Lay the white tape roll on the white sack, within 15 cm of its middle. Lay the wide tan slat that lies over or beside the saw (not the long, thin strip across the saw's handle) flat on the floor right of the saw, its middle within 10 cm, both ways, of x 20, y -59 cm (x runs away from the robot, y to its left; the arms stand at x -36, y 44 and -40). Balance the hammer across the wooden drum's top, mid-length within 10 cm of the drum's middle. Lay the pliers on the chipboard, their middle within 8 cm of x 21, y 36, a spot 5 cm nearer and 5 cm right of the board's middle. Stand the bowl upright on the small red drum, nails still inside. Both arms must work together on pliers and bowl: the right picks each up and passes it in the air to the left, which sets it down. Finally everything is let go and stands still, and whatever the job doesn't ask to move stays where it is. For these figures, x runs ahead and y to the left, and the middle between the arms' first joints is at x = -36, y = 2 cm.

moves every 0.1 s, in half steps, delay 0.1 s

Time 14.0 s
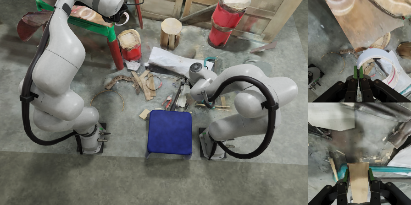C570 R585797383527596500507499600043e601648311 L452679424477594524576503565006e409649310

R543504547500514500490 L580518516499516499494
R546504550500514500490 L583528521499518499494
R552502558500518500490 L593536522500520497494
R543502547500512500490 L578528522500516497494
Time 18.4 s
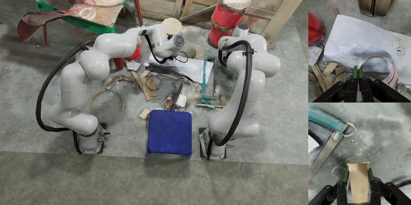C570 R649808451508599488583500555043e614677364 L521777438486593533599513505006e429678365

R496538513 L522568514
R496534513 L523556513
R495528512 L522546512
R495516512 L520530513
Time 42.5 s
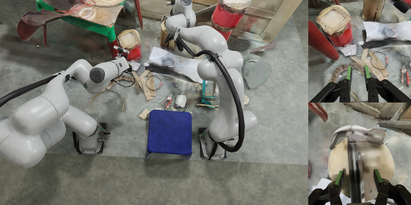C570 R533765501488593535595501530068e580686367 L459737400524574563594499465030e377660271

R501502496
R503496497
R503496497
R501496496
R501496496
R501496496
R501496496
R501496496
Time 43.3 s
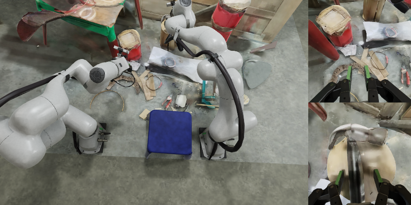C570 R533765502488593535595501530068e580686367 L459737400524574563594499465030e377660271

R503476494
R503456494
R506426481
R510404468
R514412458
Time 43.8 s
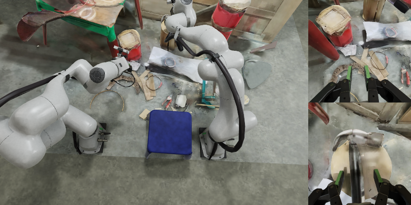C570 R533759502487592538595501531068e580684366 L459737400524574563594499465030e377660271

R515428454494502497500
R515462460493502496500
R513490468493502496500
R510506477491502498500
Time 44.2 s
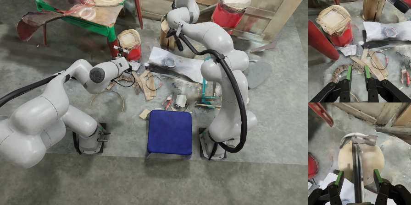C570 R533746498487592538595500531068e582678362 L459737400524574563594499465030e377660271

R510512482491502498500
R508510485494502497500
R508508488494502497500
R507504490
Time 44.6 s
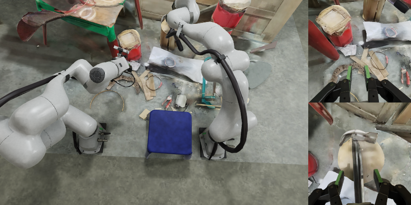C570 R534747497488592536595500531068e582677361 L459737400524574563594499465030e377660271

R507500493
R504498496
hold
hold
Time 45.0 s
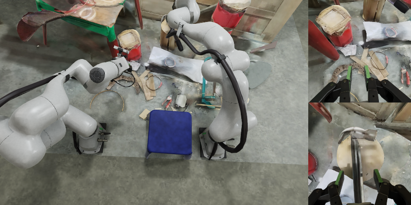C570 R535747496489593535595500530068e582677361 L459737400524574563594499465030e377660271

hold
hold
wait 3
R499500483499504501500
R498500463496508502500
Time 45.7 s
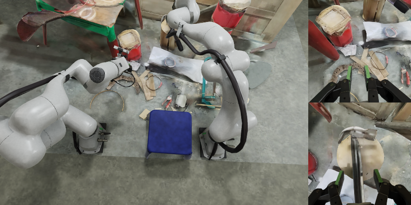C570 R535748496489593535595500530068e582676360 L459737400524574563594499465030e377660271

R497502435494512500500
R497500414493514502500
R497500405493516502500
R499500400494516503500
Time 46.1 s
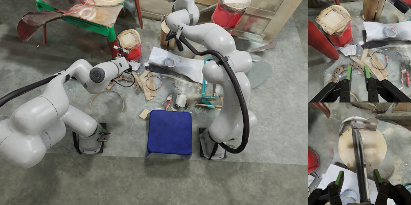C570 R534748486491595531597502523068e582671355 L459737400524574563594499465030e377660271

R501500398494516503500
R501502398494518503500
R501500425497512503500
R499500426500512503500
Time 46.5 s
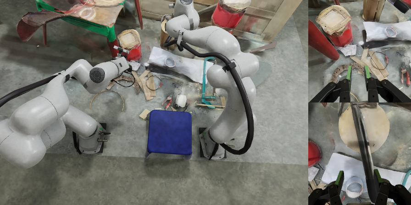C570 R533749473493596527599503515068e584664347 L459737400524574563594499465030e377660271

R499502424499514504500
R497502414497516503500
R494500432499512504500
R494498430499512504500
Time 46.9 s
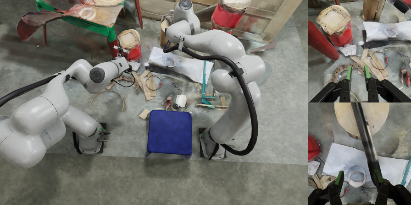C570 R534749461495597524600503508068e586659340 L459737400524574563594499465030e377660271

R495500425499514504500
R496502415497516503500
R495500434500512503500
R495502431497512503500
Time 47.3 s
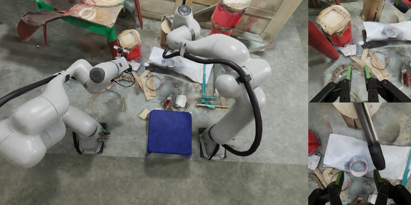C570 R533750449497598521600504500068e588655333 L459737400524574563594499465030e377660271

R494506427497514503500
R494512417496518504500
R494508435497512503500
R494512432497512503500
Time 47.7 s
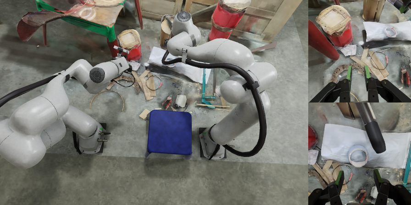C570 R533753436498598517599504491068e591652326 L459737400524574563594499465030e377660271

R494518430496514504500
R492526420494518503500
R490518440497514503500
R490524440497514503494
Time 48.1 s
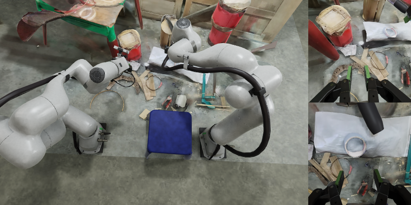C570 R534757425499599513598503482068e593651321 L459737400524574563594499465030e377660271

R490530440497514506494
R491540432496516504500
R488530451499512507500
R486536453499514507500
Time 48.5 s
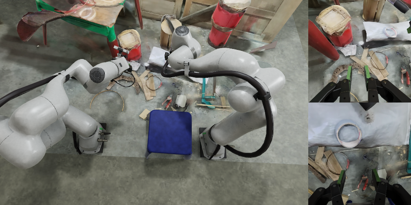C570 R535763414501600509597501475062e595650318 L459737400524574563594499465030e377660271

R486542450499514507500
R484552443496518507500
R482540457498514509500
R482544457498514509493
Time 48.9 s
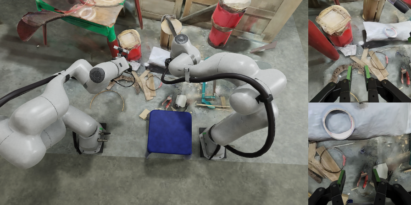C570 R536771406502600506595500468062e595649316 L459737400524574563594499465030e377660271

R484548458498514509493
R485558451496516510494
R483544465498514509500
R481548464498514509500
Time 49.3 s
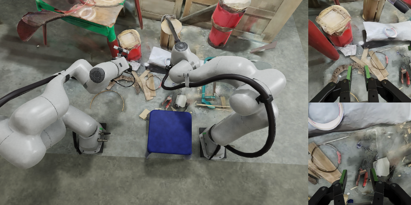C570 R537779398502600502592499461055e595649316 L459737400524574563594499465030e377660271

R480554463498516509500
R479564457495518509500
R479554470496514507500
R479554476496514507493
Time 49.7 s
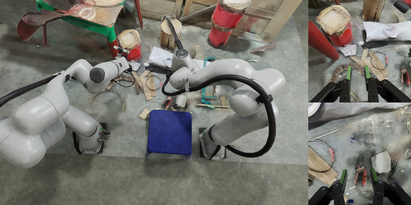C570 R538787390501600499589499455055e594649317 L459737400524574563594499465030e377660271

R476548481499512507493
R478546483499512507495
R477542484499510507500
R477536490499510507500
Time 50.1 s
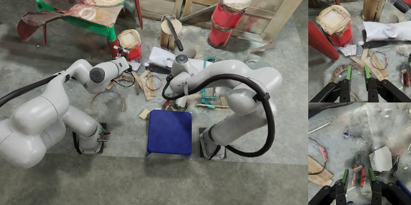C570 R538793385500600497587498450047e593650318 L459737400524574563594499465030e377660271

R476528497499508507500
R475522501500506506500
R475520504500506506500
R475520504502506507500
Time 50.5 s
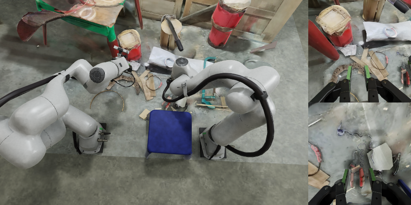C570 R538796382500600495585497448047e591650319 L459737400524574563594499465030e377660271

R475520501502506507500
R475522501502506507500
R475518504500506506500
R475514510500504506500
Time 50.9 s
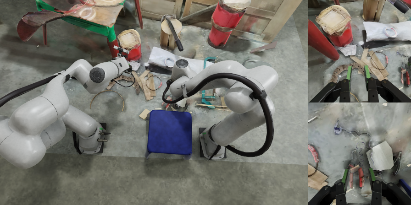C570 R538798381499600495585498447047e591651320 L459737400524574563594499465030e377660271

R475510513503504506500
R474506514503502506500
R474506514503502506500
R475506515503502506500
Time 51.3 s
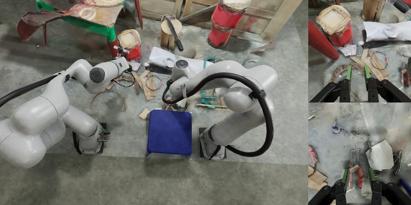C570 R538799380499600494584498446047e590651320 L459737400524574563594499465030e377660271

R479506514
R484504512
R489502512
R495500509
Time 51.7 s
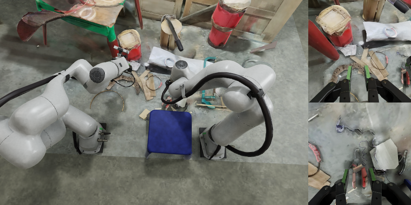C570 R535800381497600496584500445047e589651321 L459737400524574563594499465030e377660271

R499500507
R503498503
R504498501
hold
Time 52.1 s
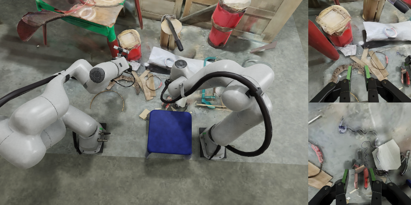C570 R535800382497600496584500445047e588652322 L459737400524574563594499465030e377660271

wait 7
R501516499
R501536496500494500500
R501554496
R500570497
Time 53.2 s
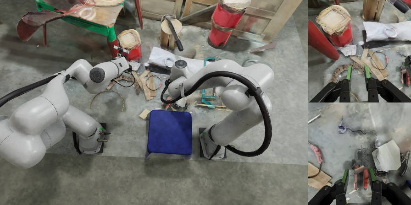C570 R535802382497600496585500447047e587653324 L459737400524574563594499465030e377660271

R500574500
R500572500
R497564503
R496554504
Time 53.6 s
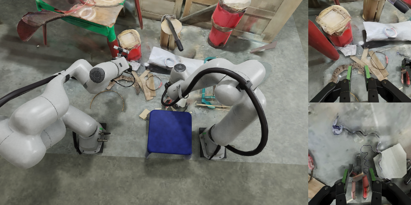C570 R536810381498600495585500447047e583655329 L459737400524574563594499465030e377660271

R493536507
R495522509
R493512510
R493508510
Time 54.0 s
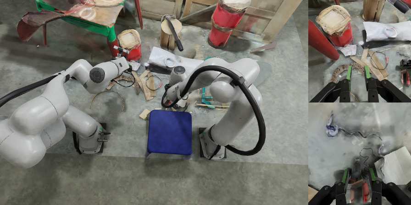C570 R536815381498600495585499447047e580657332 L459737400524574563594499465030e377660271

R493506507
R495508506
R496508504
R497506503
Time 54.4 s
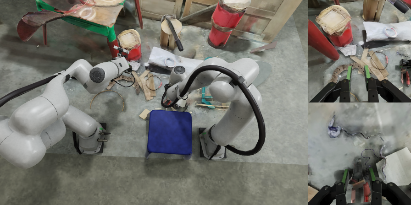C570 R535815381497600496585500447047e580658333 L459737400524574563594499465030e377660271

R497504503500500500460
R499502501500500500460
R500500500500500500460
R500498500500500500464
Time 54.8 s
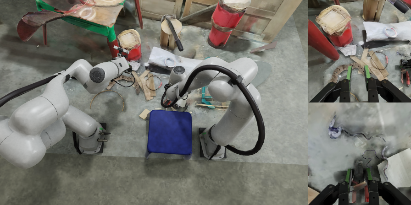C570 R535816382497600496585500447032e579658334 L459737400524574563594499465030e377660271

R501498499500500500468
R501498499500500500468
R501498499500500500468
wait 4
R501478499
R500458500
R502424513
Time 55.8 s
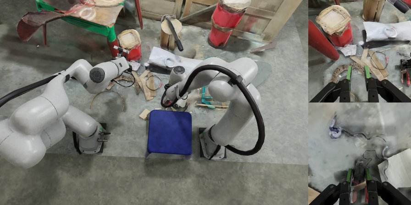C570 R535816382497600496585501447032e580658332 L459737400524574563594499465030e377660271

R503392524
R506388527
R511396526
R515428513
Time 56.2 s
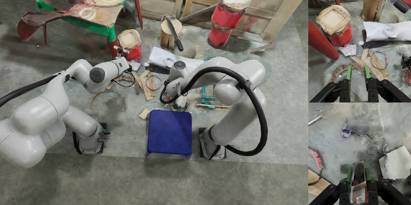C570 R533804386495600496584502447032e584654328 L459737400524574563594499465030e377660271

R517458505
R515478498497498494490
R517488496497498494490
R515488498497498494490
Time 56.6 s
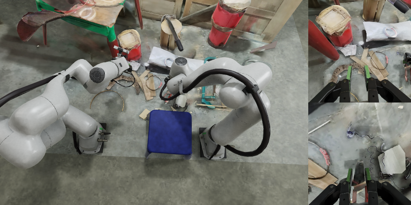C570 R533800387495600496584502446032e587653324 L459737400524574563594499465030e377660271

R514488499
R510486501
R504486501
R500490500
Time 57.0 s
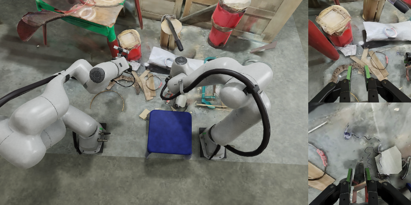C570 R535800387497600495585500447032e588652324 L459737400524574563594499465030e377660271

R499494499
hold
R498502496
R498504496
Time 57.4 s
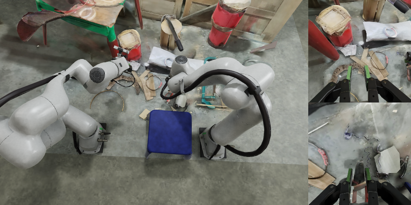C570 R535798387497600495585500448032e588652323 L459737400524574563594499465030e377660271

R497504497
R499504499
R499504499
hold
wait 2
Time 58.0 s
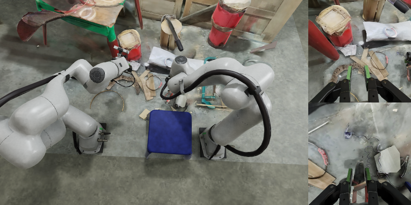C570 R535798387497600495585500447032e588652323 L459737400524574563594499465030e377660271

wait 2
R496488504500496500490
R489472509500494500490
R481446518500488500490
R472420525501484501490
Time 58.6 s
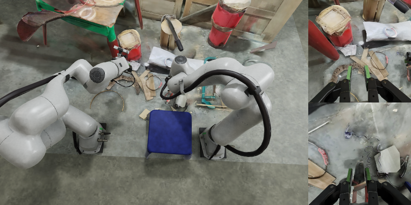C570 R535797387498600495586499448032e589652322 L459737400524574563594499465030e377660271

R472416525501482501490
R470408527500480503490 L513498495500498500500
R469406526500478503490 L524498492501496501500
R467406527499476501490 L532498489501494501500
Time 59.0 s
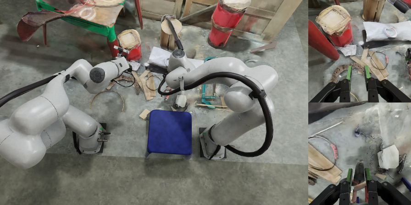C570 R531787391498600495588500453032e591651320 L459737399524574563594499465030e377660271

R463406532499474501490 L550498483501488499513
R458408535499474501490 L563498481501482499513
R456412536499474501490 L571500481501480499510
R454416539500472500490 L580500480501478499511
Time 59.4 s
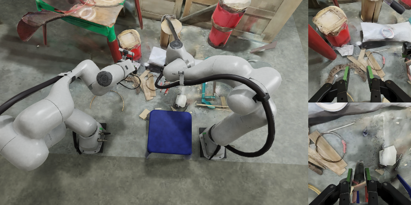C570 R525773396498600495593500463032e592650318 L468736395520573565595501469043e382660270

R450418541500472500490 L585500480501478496509
R445422542499472501490 L588498480501478496510
R440426545499470501490 L591498480501476496513
R435434551497470500490 L591498480501476496510
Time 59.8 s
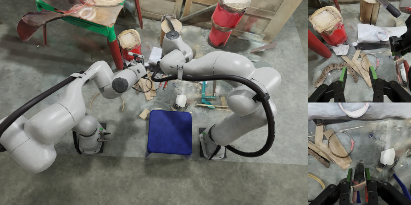C570 R520760401498600496596500473032e592650318 L481735391515572568597501478052e391659270

R435442554497470500490 L590498481501476496510e568486524
R445462542497478500490 L565500491500482497500e549488523
R462482530497484500490 L537500501500488497508
R474496517497488500490 L515500511501492499508
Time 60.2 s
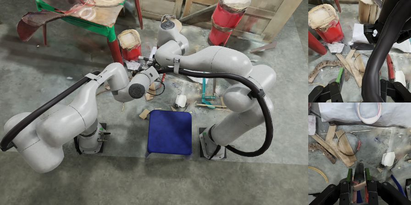C570 R513753407499600496598500481032e589651321 L492735386510572568599500485064e397658271

R483500509497490500490 L501502514501494499506
R485498505497490500490 L499502513503494500500
R486496504497490500490 L498500511
R487496505497494500490 L500500508
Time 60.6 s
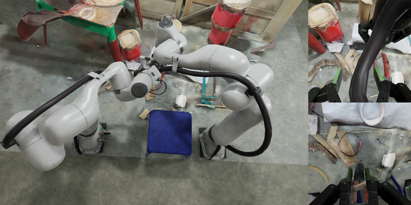C570 R512753407499600495599500484032e588652323 L492735388509572569599500487071e399657272

R493498505 L500500506
R496500504
hold
hold
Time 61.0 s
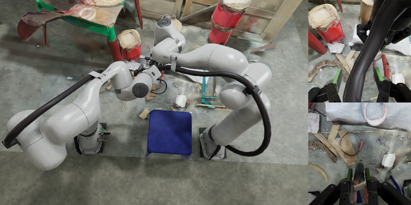C570 R511752408500600495599499486032e587652324 L492735388508572569599500488071e400657272

hold
L503498497
L503498497
L501498499
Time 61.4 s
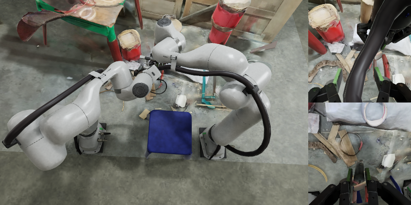C570 R511753408500600495599499486032e587653324 L492736388508572569599500488071e400657273

L501496499
hold
R493492505499496501490
R484484512499494501490
R471470523499488501490
R459462533500486500490
R459464533500486500490 L497502497
